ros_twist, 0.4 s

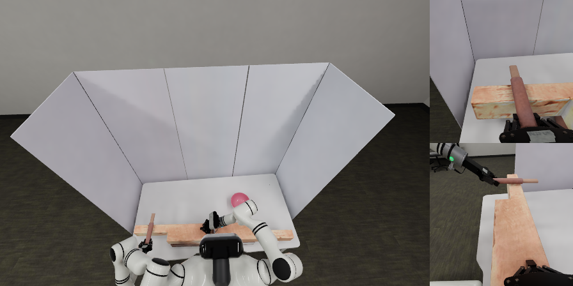R 281 94 157, 1 72 -70, 100 -2 0, 0. L 222 437 160, 79 -2 -61, -3 -100 0, 30. Camera -77 34 1421, 66 -4 -75, -5 -100 1

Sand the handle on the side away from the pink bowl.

right_twist: {linear: {x: 0.001, y: 0.000, z: 0.000}, angular: {x: 0.00, y: 0.00, z: 0.00}}
right_gripper: {position: 0.000}
left_twist: {linear: {x: -0.002, y: -0.059, z: 0.001}, angular: {x: 0.00, y: 0.00, z: 0.00}}
left_gripper: {position: 0.000}
